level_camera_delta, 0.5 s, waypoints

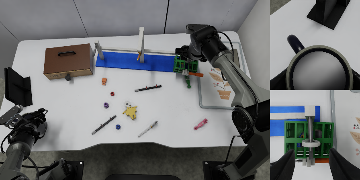R 199 663 430, 6 93 37, 99 -1 -12, 45. L -466 756 189, -45 78 43, 69 0 72, 72. Camera 844, -4 92 40, 100 4 0

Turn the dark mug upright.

R500500500500500501501 L501493500501499500459
